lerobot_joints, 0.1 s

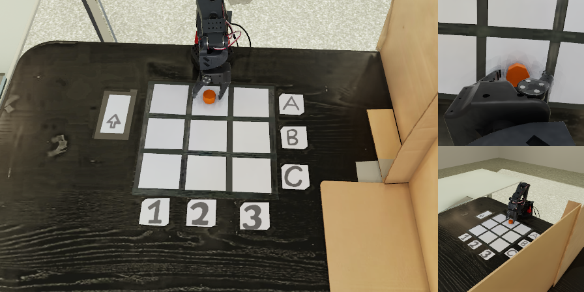R joints -11 -39 71 48 -90, 122 18 19, 16 5 -99, 14 -99 -2, 54. Camera 744 71 795, -53 -3 -85, -10 99 3
{"j1.pos": -10.7, "j2.pos": -39.2, "j3.pos": 71.3, "j4.pos": 48.2, "j5.pos": -89.6, "grip.pos": 47}

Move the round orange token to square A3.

{"j1.pos": -10.9, "j2.pos": -39.2, "j3.pos": 71.1, "j4.pos": 47.9, "j5.pos": -89.6, "grip.pos": 48}
